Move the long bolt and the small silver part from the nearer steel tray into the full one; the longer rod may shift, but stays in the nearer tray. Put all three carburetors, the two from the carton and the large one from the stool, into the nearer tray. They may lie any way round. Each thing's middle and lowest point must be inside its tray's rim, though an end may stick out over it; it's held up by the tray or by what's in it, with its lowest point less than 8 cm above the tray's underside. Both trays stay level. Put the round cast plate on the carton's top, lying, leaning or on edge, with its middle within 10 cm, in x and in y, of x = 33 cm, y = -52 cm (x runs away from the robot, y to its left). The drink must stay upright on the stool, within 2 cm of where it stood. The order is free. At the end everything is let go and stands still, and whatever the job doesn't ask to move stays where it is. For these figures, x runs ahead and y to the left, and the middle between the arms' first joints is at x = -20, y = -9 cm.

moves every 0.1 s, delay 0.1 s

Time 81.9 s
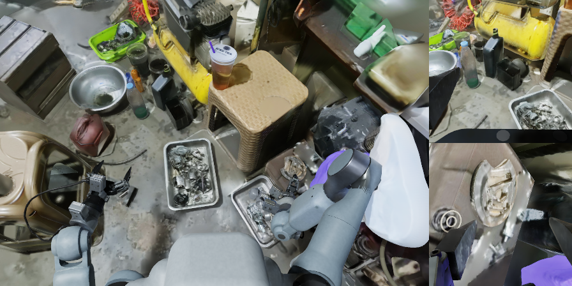C565 R587811349532557575522418553074e600688313 L416743341521527594598500478101e411755186

R499486500500500500516
R500486500500500500511
R500492499500500500507
R500498499
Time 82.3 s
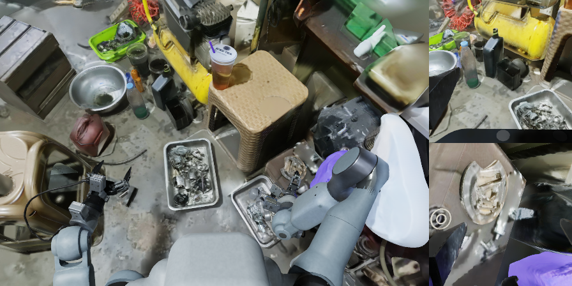C565 R587806349532557576522418553089e601684312 L416743341521527594598500478101e411755186

hold
hold
hold
hold
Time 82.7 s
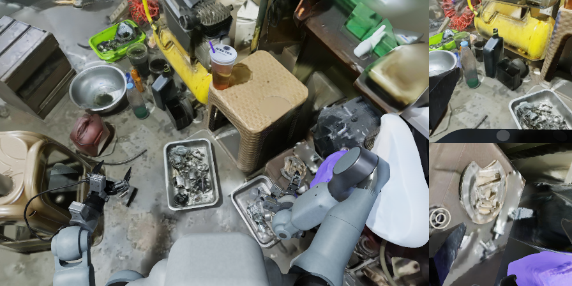C565 R587806349532557576522418553089e601683312 L416743341521527594598500478101e411755186

hold
hold
hold
hold
